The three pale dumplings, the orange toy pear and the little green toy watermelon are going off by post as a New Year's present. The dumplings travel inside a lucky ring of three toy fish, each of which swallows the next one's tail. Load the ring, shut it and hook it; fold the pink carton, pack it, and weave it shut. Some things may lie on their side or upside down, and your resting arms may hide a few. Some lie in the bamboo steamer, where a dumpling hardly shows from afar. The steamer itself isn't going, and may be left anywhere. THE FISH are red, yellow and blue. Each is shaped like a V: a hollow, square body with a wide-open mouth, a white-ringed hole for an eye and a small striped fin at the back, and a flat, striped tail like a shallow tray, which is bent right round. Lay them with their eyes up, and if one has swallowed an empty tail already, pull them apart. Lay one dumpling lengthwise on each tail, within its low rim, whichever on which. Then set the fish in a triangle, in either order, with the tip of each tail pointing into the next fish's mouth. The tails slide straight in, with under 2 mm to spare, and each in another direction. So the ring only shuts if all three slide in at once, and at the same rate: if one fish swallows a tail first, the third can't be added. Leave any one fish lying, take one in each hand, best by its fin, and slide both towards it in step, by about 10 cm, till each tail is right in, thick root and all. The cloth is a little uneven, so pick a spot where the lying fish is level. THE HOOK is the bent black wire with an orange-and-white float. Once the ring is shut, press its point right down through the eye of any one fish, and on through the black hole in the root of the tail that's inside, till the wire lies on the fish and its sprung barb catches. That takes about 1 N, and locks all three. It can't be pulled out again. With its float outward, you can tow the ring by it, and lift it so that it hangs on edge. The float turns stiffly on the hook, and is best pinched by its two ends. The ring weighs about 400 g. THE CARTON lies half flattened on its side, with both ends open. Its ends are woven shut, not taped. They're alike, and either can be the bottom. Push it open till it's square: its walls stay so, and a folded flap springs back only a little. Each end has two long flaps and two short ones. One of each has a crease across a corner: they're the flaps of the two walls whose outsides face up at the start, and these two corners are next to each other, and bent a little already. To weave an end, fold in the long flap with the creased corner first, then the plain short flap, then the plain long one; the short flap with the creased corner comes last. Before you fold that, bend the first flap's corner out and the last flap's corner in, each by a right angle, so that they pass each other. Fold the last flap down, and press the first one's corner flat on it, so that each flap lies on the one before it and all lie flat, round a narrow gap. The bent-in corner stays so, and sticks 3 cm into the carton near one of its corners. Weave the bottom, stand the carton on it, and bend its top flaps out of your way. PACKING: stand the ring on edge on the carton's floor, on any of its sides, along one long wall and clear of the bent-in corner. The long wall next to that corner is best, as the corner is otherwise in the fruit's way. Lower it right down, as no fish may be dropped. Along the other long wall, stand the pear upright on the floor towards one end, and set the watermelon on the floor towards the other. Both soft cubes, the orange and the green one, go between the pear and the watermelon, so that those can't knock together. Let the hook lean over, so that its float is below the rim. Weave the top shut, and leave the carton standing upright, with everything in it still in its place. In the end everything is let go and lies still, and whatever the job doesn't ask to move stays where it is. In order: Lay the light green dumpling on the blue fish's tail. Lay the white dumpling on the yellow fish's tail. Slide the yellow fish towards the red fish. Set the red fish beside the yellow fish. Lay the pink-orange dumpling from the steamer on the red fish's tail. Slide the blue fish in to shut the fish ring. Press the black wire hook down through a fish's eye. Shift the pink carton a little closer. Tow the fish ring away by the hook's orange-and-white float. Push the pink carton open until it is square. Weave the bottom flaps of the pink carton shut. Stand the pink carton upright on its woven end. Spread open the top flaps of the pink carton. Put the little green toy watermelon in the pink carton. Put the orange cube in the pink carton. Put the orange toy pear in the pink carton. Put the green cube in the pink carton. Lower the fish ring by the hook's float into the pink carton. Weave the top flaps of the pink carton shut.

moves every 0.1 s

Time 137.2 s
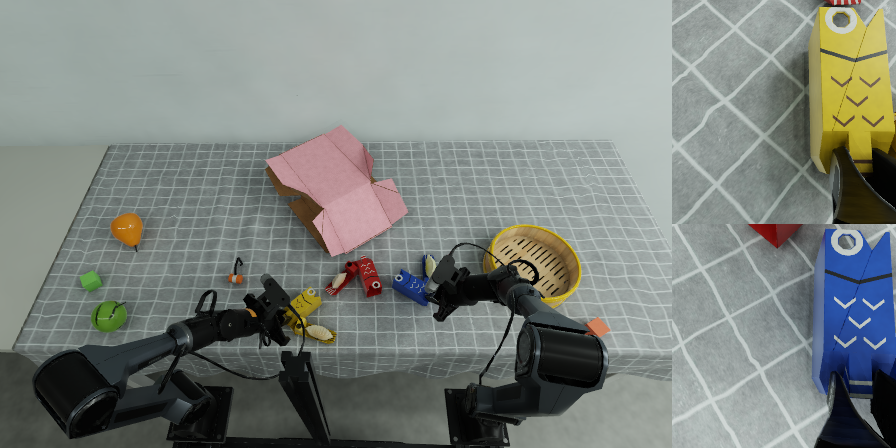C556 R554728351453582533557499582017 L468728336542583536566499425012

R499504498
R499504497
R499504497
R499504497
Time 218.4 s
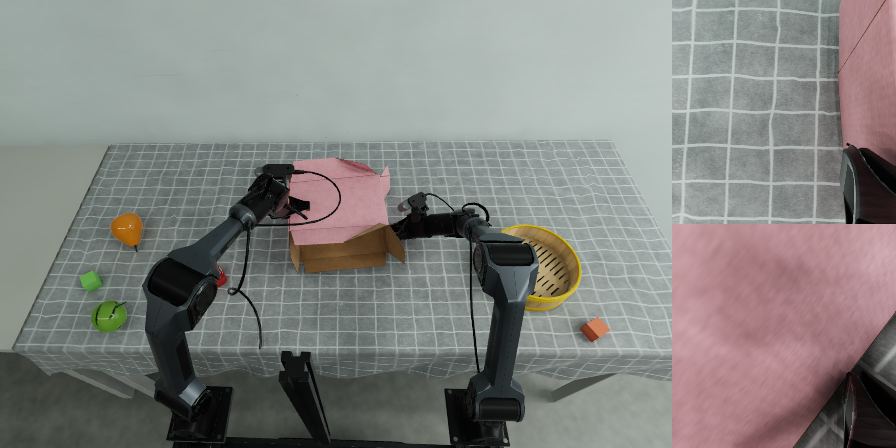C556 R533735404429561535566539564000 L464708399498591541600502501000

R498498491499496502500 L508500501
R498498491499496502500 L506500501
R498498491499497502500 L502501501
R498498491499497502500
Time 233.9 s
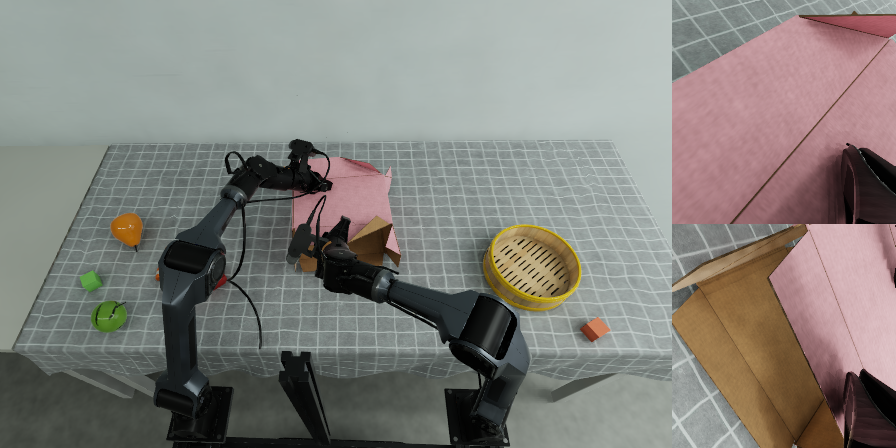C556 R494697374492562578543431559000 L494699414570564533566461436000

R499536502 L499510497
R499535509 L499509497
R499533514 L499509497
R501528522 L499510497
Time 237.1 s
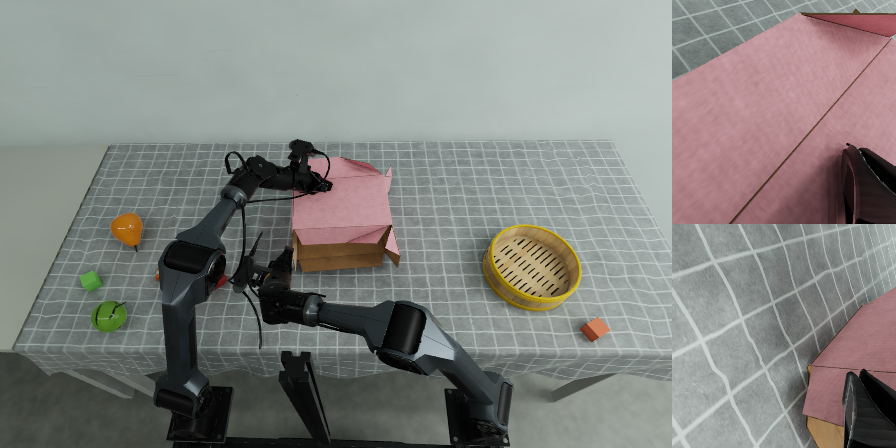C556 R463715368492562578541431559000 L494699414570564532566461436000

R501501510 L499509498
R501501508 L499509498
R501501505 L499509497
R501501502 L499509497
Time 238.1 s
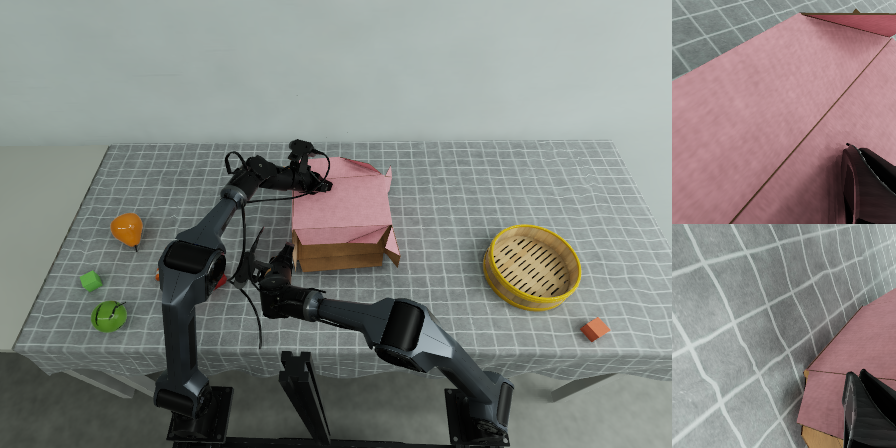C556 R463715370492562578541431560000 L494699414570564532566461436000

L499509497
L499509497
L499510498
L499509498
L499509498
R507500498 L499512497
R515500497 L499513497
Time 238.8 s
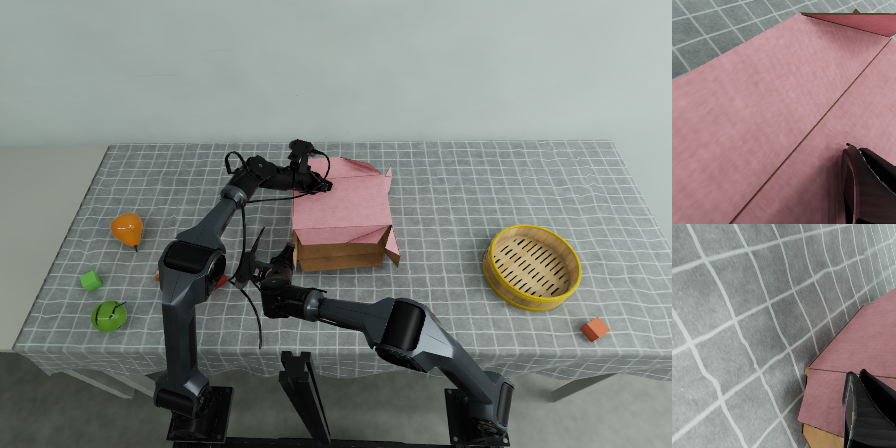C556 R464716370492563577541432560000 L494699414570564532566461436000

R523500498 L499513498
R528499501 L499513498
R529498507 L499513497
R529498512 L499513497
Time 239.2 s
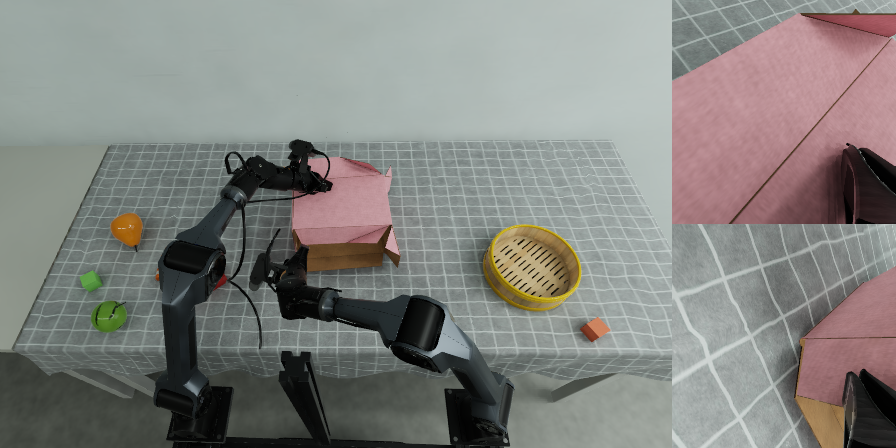C556 R472716369491564577541432561000 L494699414570564533566461436000

R526498519 L499513497
R524498523 L499513497497500501500
R518497528 L499513497497500501500
R514497530 L499513497497501502500
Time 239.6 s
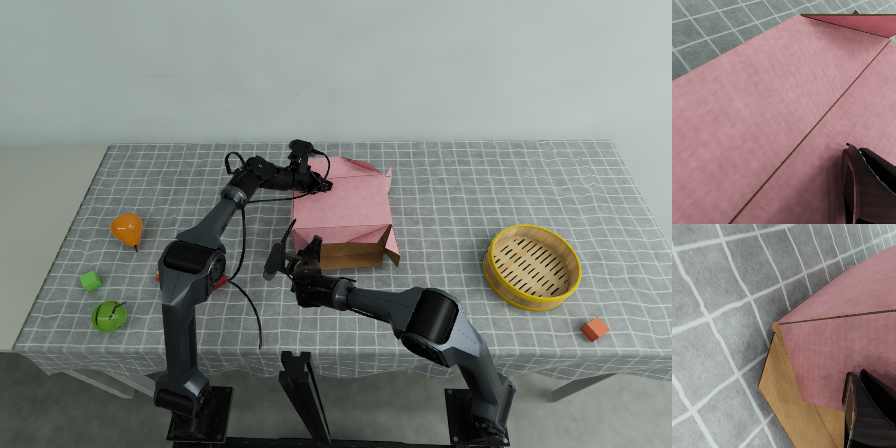C556 R479716376491564577542433561000 L494699414570564533566461436000

R509497522 L499513497497501502500
R505497513 L499513497497501502500
R502497507 L499513497497501502500
R502497506 L499513497497501502500
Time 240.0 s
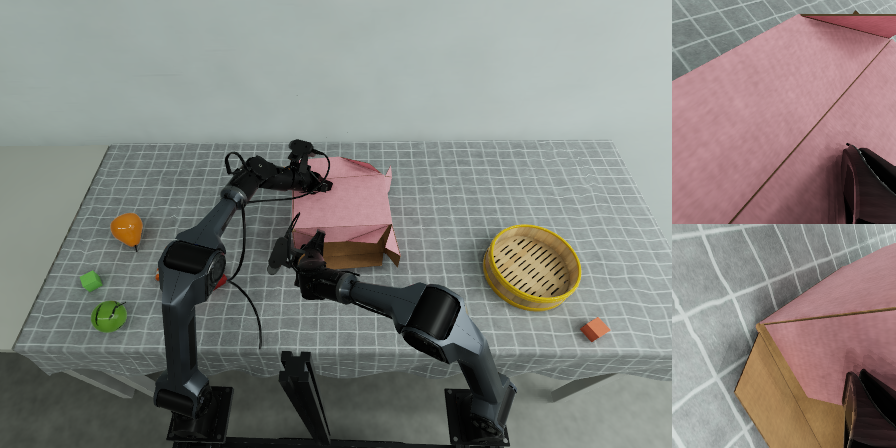C556 R480716379490564577541433561000 L494699414570564533566461436000

R501503492500503500500 L499513497497501502500
R500509478499506500500 L499513497
R499512471498507500500 L499512498
R507519467497508499500 L499512498
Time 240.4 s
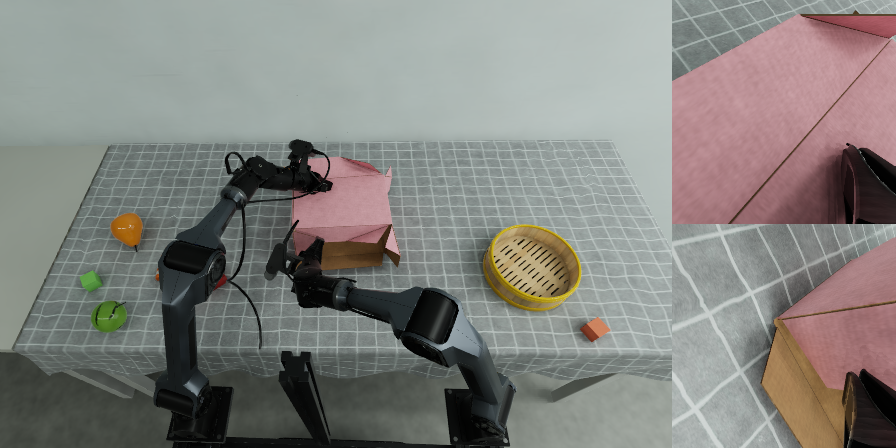C556 R479718373493565576545434560000 L494699414570564533566461436000

R517524468496509498500 L499512498
R521524473496510498500 L499512498
R527522478496511499500 L499512498
R529520481496511500500 L499512498
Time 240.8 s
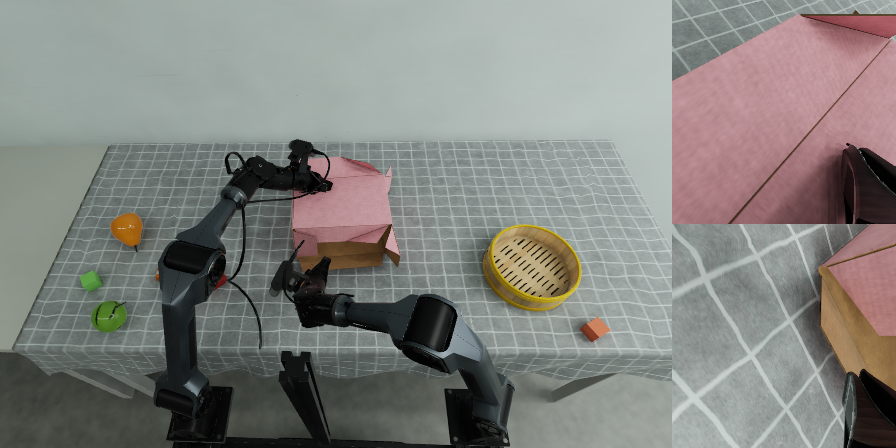C556 R485726365500569573549436559000 L494699414570564533566461436000

R529519482496510500500 L499512497
R521512487498508500500 L499512498
R519508494498506499500 L499512498
R518506499499505499500 L499512498
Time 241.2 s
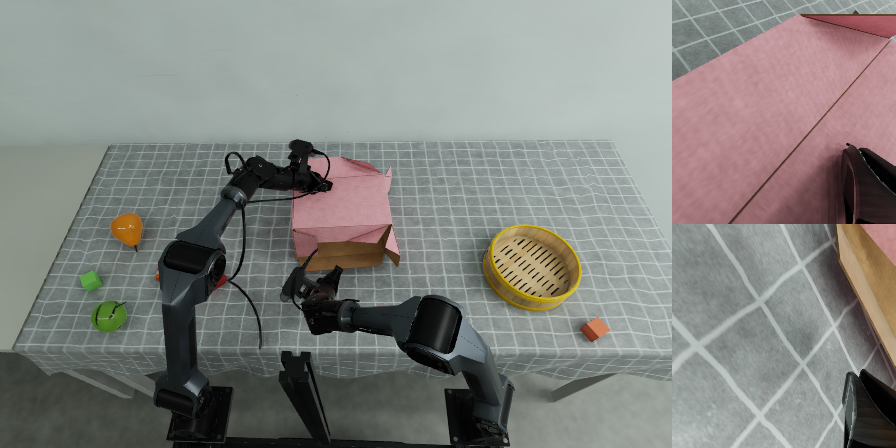C556 R491731361506571570554439558000 L494699414570564533566461436000

R519506501499504499500 L499512498
R518505503499504500500 L499512497
R515504503499503500500 L499511498
R512503503 L499512498
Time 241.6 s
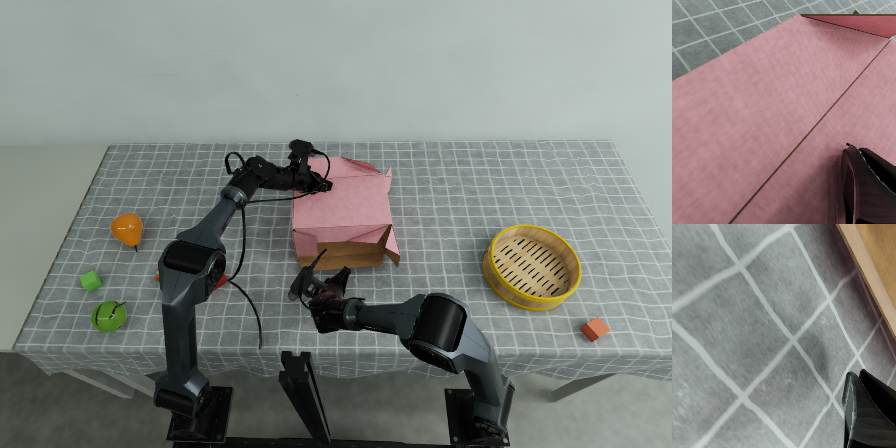C556 R496733362509572568556440557000 L494699414570564533566461436000

R510502503 L499512498
R510502502500502500500 L499512498
R510502503 L499512498
R508501502 L499512498
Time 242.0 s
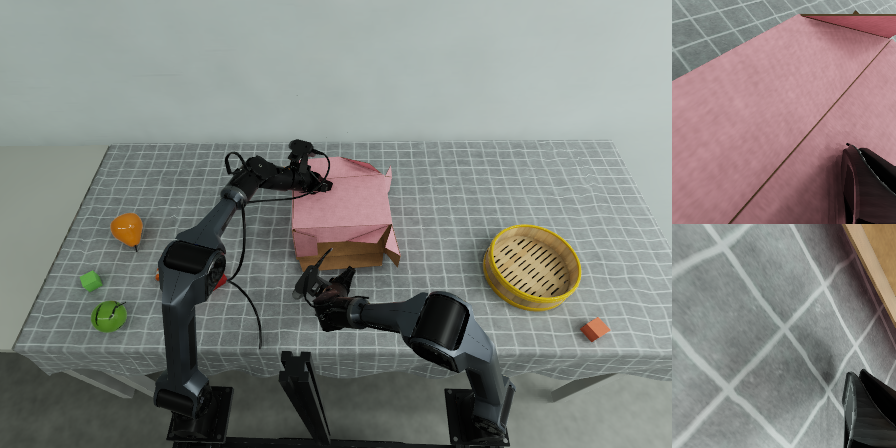C556 R499734362510573568557440557000 L494699414570564533566461436000

R506501501 L499512498
R504499501 L499512498
R502499501 L499511498
R502499501 L499512498
R502499501 L499512498
R502499501 L499512498
R502499501 L499512498
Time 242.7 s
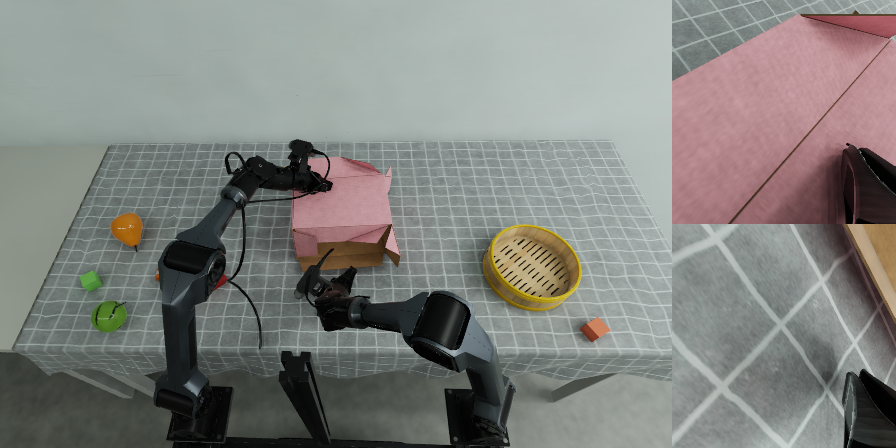C556 R499734362510573568557440556000 L494699414570564533566461436000

R502499500 L499512498
R502499500 L499512498
L499512498
L499512498
L499512498
L499512498
R501499505 L499512497
R501499510 L499512498
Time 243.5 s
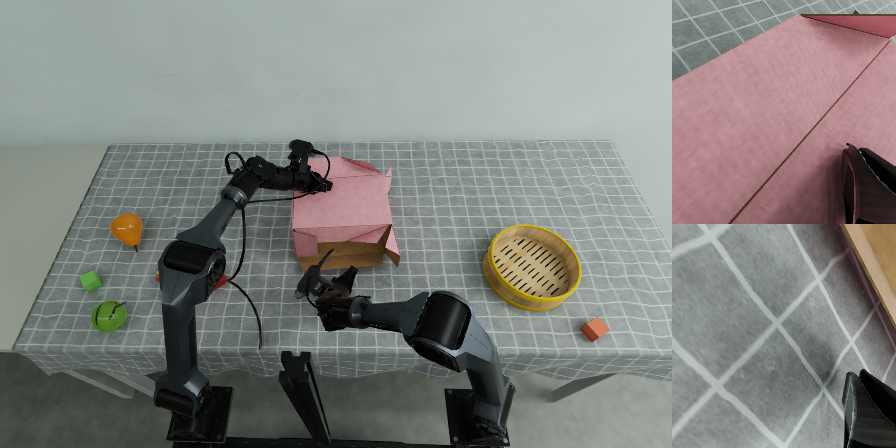C556 R500734363510573568557440556000 L494699414570564533566461436000

R500499513 L499512498
R498499515 L499512498
R495499516 L499512498
R495501516 L499512498
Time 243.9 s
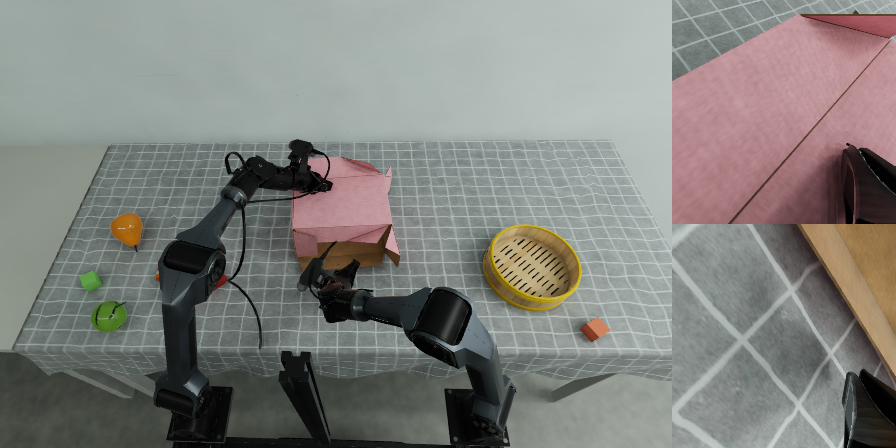C556 R501733367511572568558440555000 L494699414570564533566461436000

R495500517 L499512498
R494499518 L499512498
R494495517 L499512498
R495491516 L499512498
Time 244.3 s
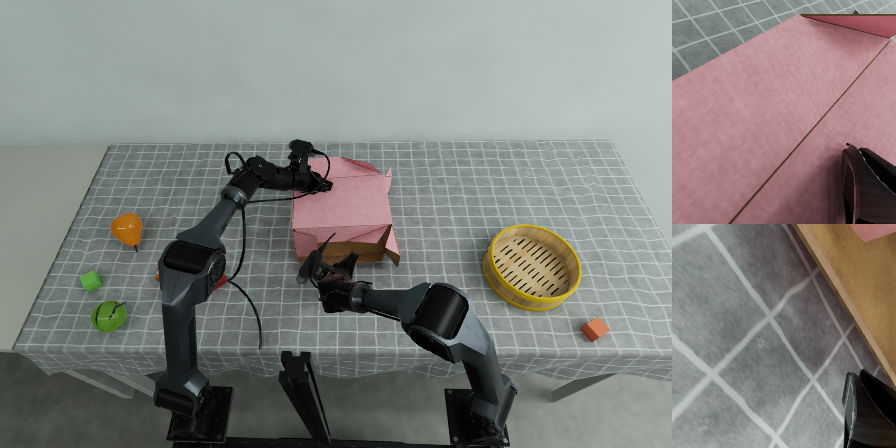C556 R501732372510572568557439556000 L494699414570564533566461436000

R495488514 L499512498
R496487514 L499512497
R496486515 L499512497
R497486515 L499512498
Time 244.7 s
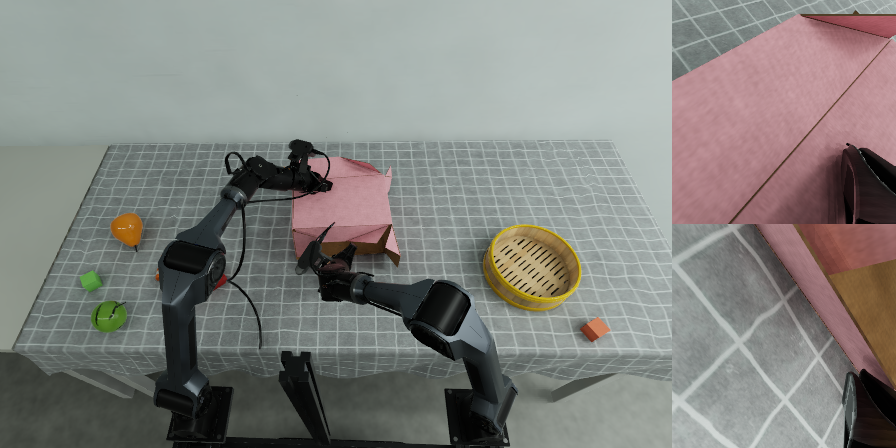C556 R500728376509573568557440556000 L494699414570564533566461436000

R497487517 L499512498
R497489518 L499512497
R498491515 L499512498
R498493511 L499512497
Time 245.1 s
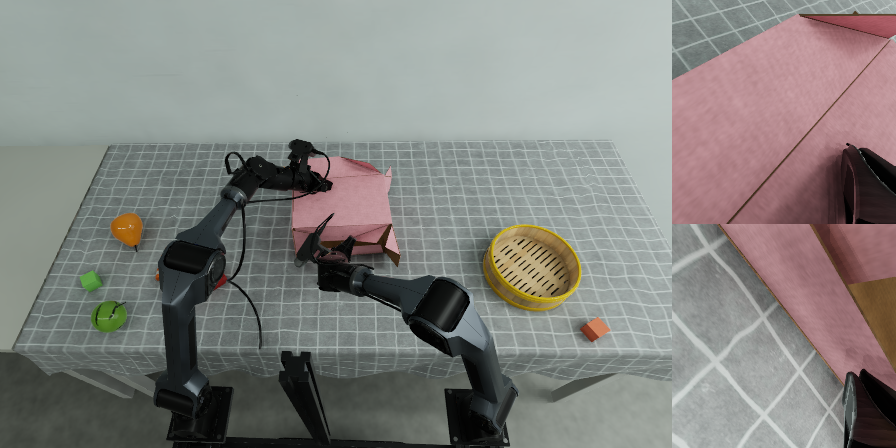C556 R500727379510573567556440557000 L494699414570564533566461436000

R498495508 L499512497
R498495507 L499512497
R504494493498498500500 L499512497
R510493479495495500500 L499512497497501501500
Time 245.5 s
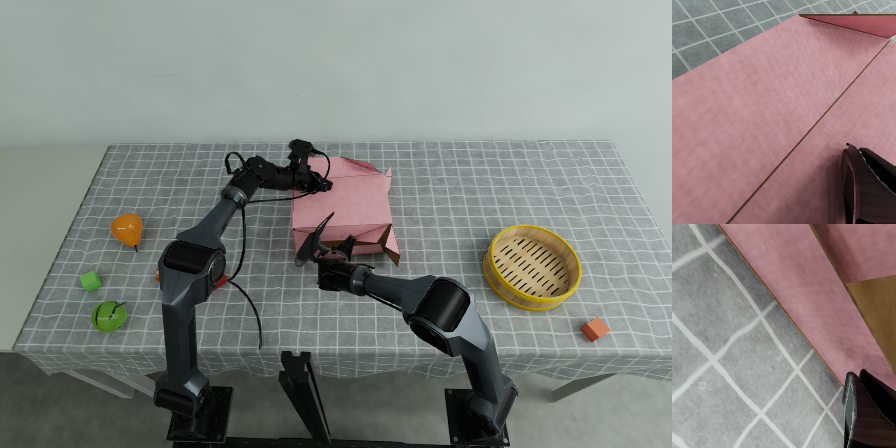C556 R501726379510574567556440558000 L494699414570564533566461436000

R512493472493494500500 L499512497
R516497469487493504500 L499512497497501502500
R518499470482492507500 L499512497497501501500
R525500472480493510500 L499512497497501501500
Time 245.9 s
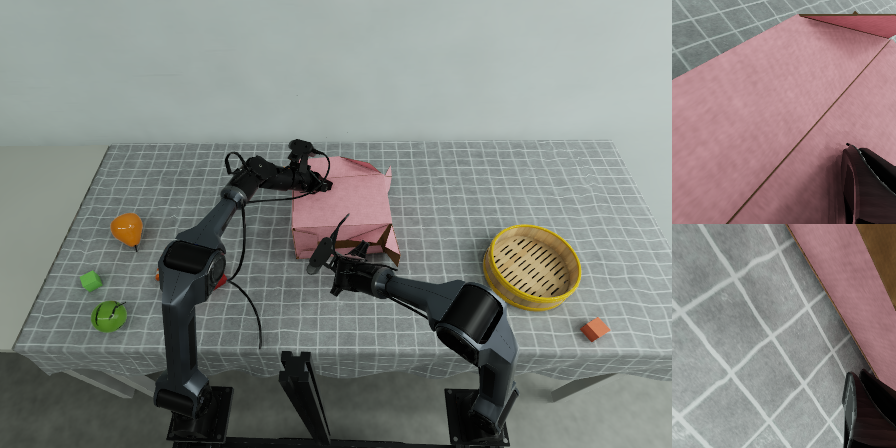C556 R508723369503583556554451569000 L494699414570564533566461436000

R530500474480494512500 L499512497498501502500
R534500478482497514500 L499512497497501501500
R535500481484499515500 L499512497497501501500
R522499488490499511500 L499512497497501501500
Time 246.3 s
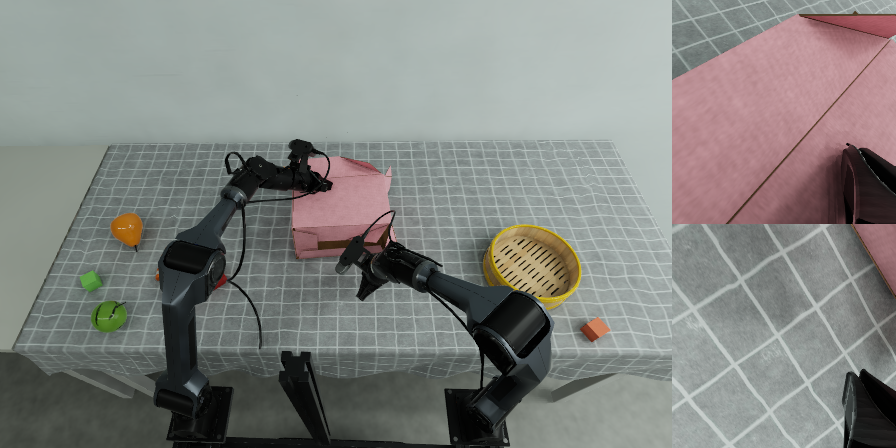C556 R521723362490592538558474577000 L494699414570564533566461436000

R522499491492501512500 L499512497497501501500
R526499493491504513500 L499512497497501501500
R520498495493503511500 L499512497497501501500
R521498497494505513500 L499512497497501502500
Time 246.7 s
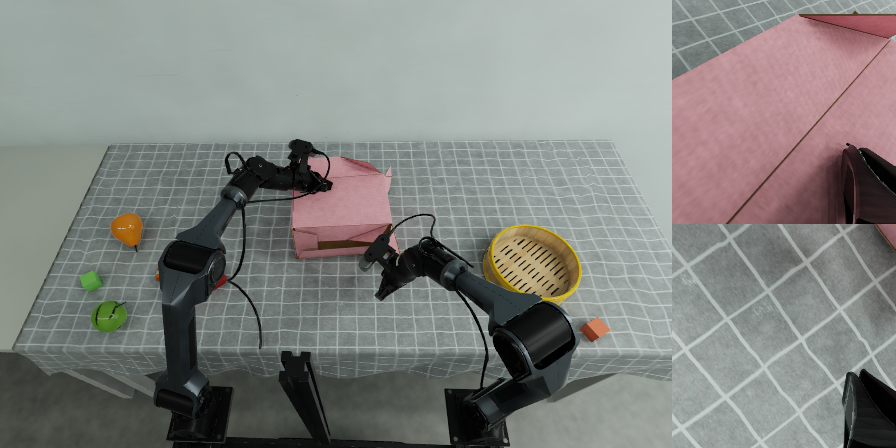C556 R529723359481593531564488576000 L494699414570564533566461436000

R525499498493507515500 L499512497497501501500
R530500502492509519500 L499512497497501501500
R529499505493509521500 L499512497497501502500
R523498507494508523500 L499512497497501501500
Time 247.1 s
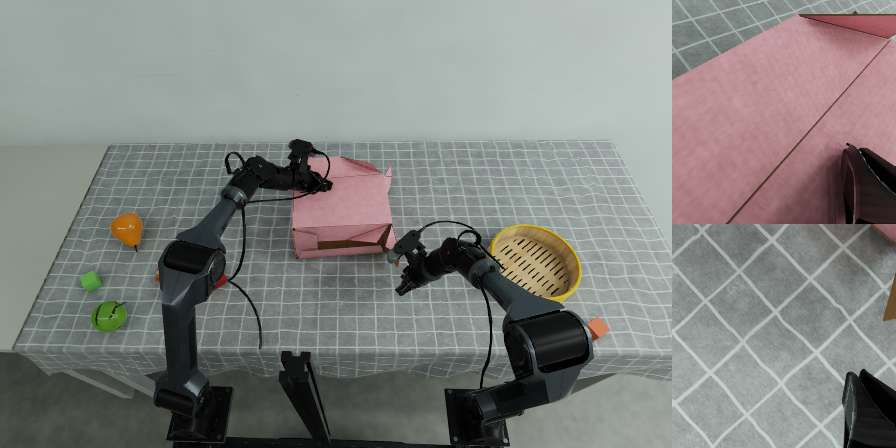C556 R540723360466590527573507568000 L494699414570564533566461436000

R518498509495507524500 L499512497497501501500
R511498512497506525500 L499512497497501502500
R506501514498505525500 L499512497497501501500
R500501517500503526500 L499512497497501501500
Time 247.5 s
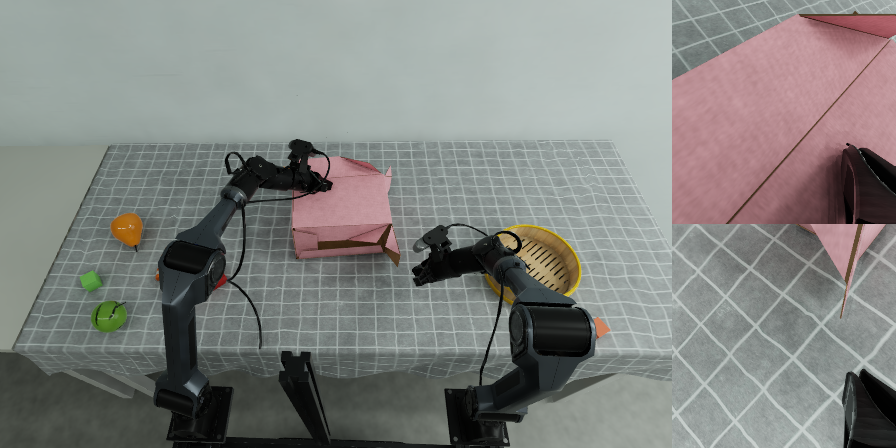C556 R546723364447579529574527561000 L494699414570564533566461436000

R496501519501502526500 L499512497497501502500
R490500520503499520500 L499512497497501501500
R486499519503497513500 L499512497497501501500
R486497519504496508500 L499512497497501502500
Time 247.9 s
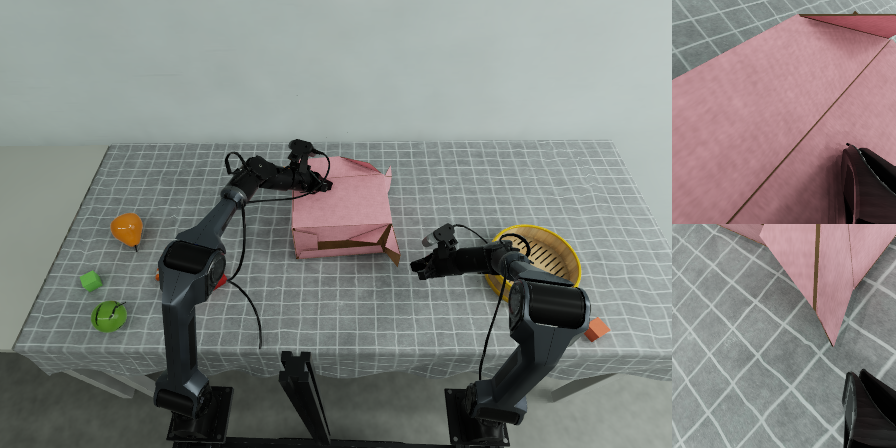C556 R545724369433568531568539562000 L494699414570564533566461436000

R487497517504496505500 L499512497497501501500
R488497514503496504500 L499512497497501501500
R488498512503496504500 L499512497497501502500
R489498511502497504500 L499512497497501501500
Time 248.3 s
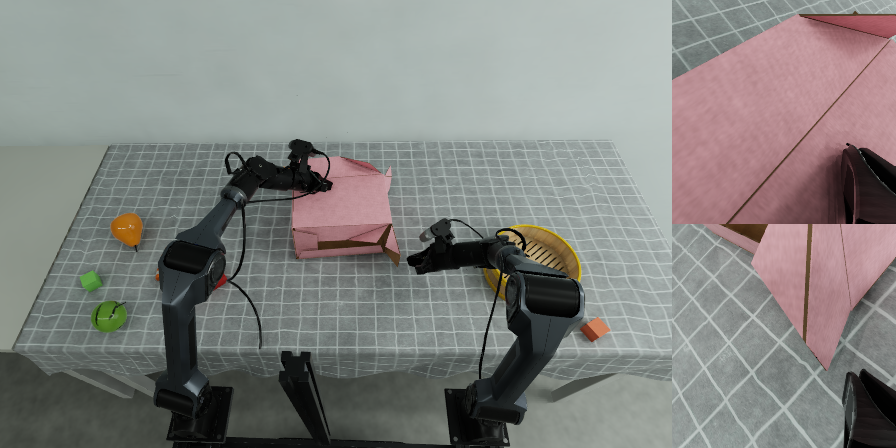C556 R543724373431566530566539564000 L494699414570564533566461436000

R489498511502497504500 L499512497497501501500
R489497511502497504500 L499512497497501502500
R490497509502497504500 L499512497497501501500
R491497507502498503500 L499512497497501501500
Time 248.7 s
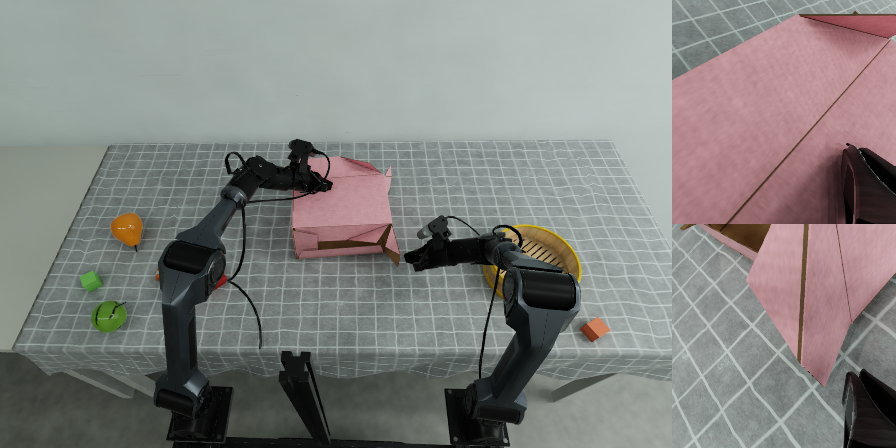C556 R541724375429564529564540566000 L494699414570564533566461436000

R493497505502499503500 L499512497498501502500
R494497504501499502500 L499512497497501501500
R495498504 L499512497497501501500
R495498504 L499512497497501501500
R495498503 L499512497497501501500
R495498503 L499512497497501501500
R495498503 L499512497497501501500
R495498503 L499512497497501501500
R495498503 L499512497497501501500
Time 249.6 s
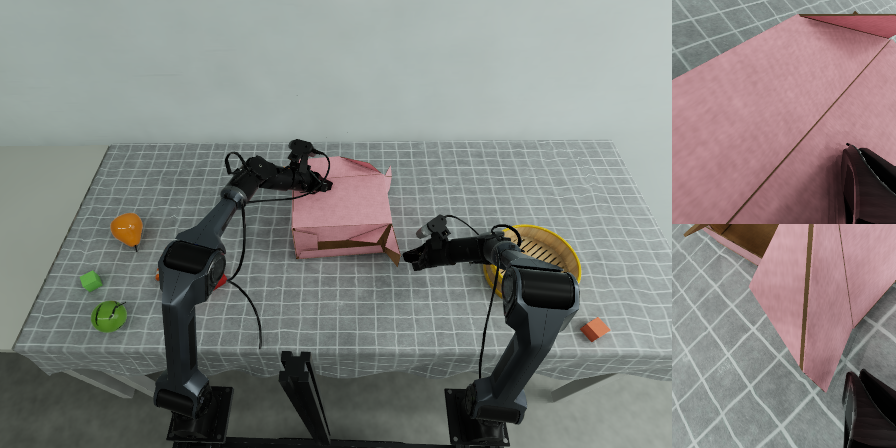C556 R540724375429564530563539567000 L494699414570564533566461436000

R496499503 L499512497497501502500
R497499502 L499512497497501501500
R498499501 L499512497497501501500
L499512497497501502500
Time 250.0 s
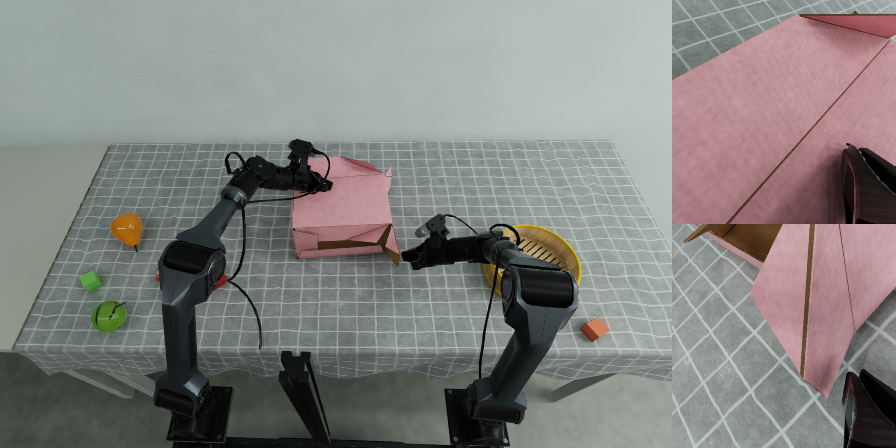C556 R540724376428563529563540567000 L494699414570564533566461436000

L499512497497501501500
R492498498 L499512497497501501500
R486496495 L499512497497501502500
R478497493 L499512497497501501500
R475497491 L499512497497501501500
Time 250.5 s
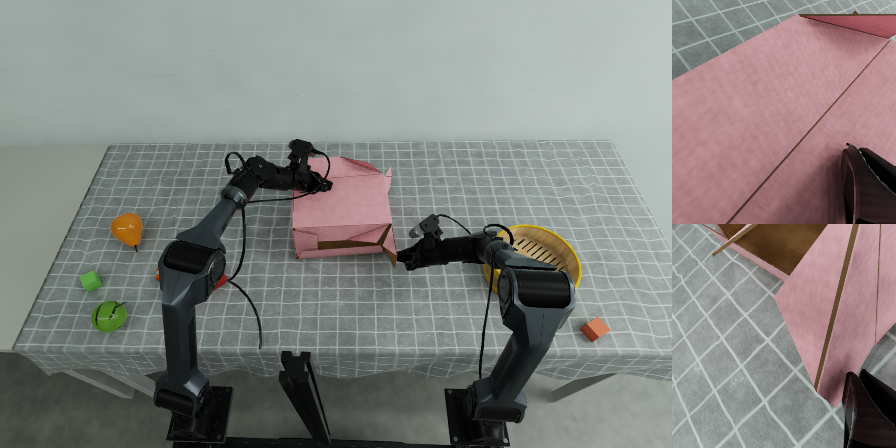C556 R535723375427563529561540568000 L494699414570564533566461436000

R473498495 L499512497497501502500
R471498499 L499512497497501501500
R472498506 L499512497497501501500
R474498512 L499512497498501502500
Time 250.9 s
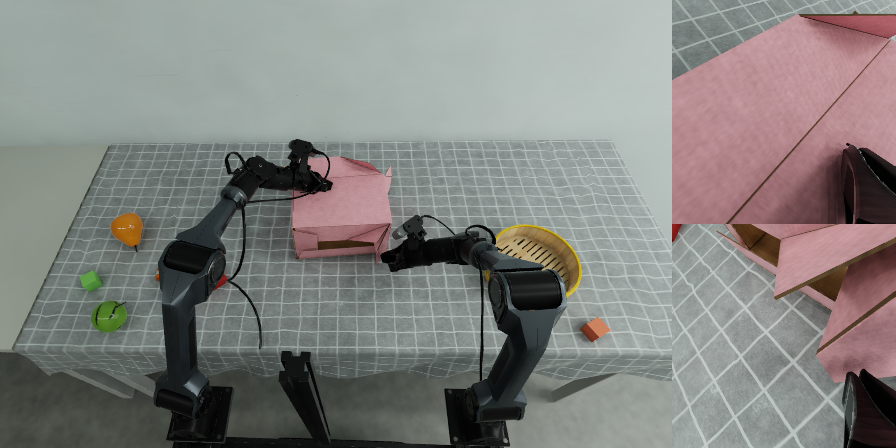C556 R525723375428563528561540568000 L494699414570564533566461436000

R479498521 L499512497497501501500
R483499527 L499512497497501501500
R490500521 L499512497497501501500
R496500513 L499512497497501501500
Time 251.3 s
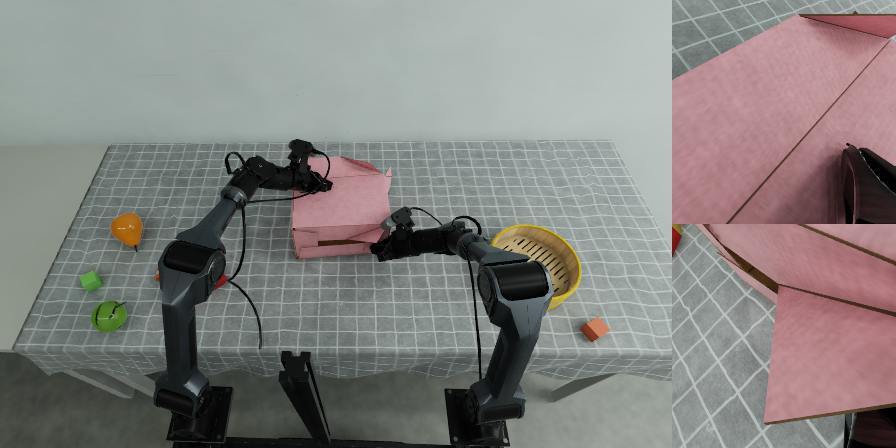C556 R520723381427562528561542567000 L494699414570564533566461436000

R501500507 L499512497497501501500
R502500505 L499512497497501501500
R503491490502504499500 L499512497497501502500
R504481474502508499500 L499512497497501501500
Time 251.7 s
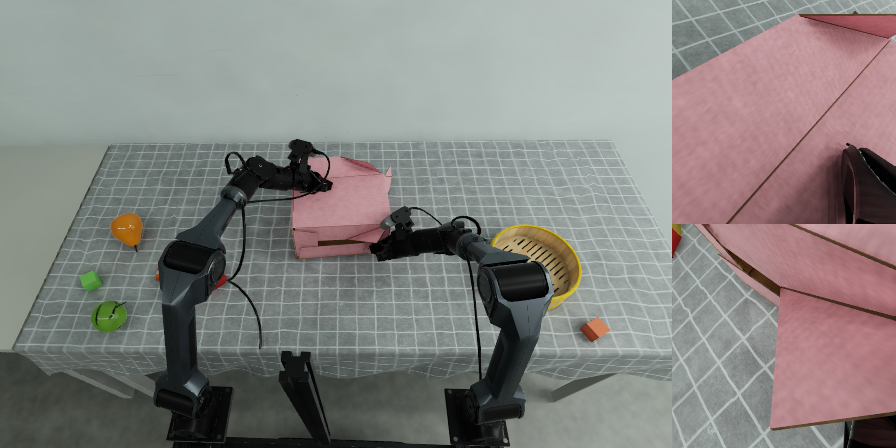C556 R519721379428562529562541567000 L494699414570564533566461436000

R505471463501511499500 L499512497497501501500
R504465460501512499500 L499512497497501501500
R504463470500514499500 L499512497497501501500
R504463479500515499500 L499512497497501501500
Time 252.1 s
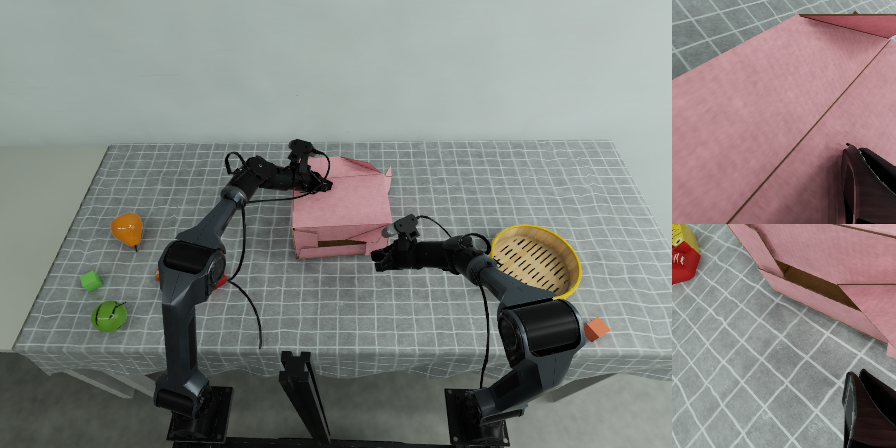C556 R519708368431562539570540559000 L494699414570564533566461436000

R504466494500514499500 L499512497497501501500
R503469503500513499500 L499512497497501501500
R503481514500509498500 L499512497497501501500
R502488520501506498500 L499512497497501501500
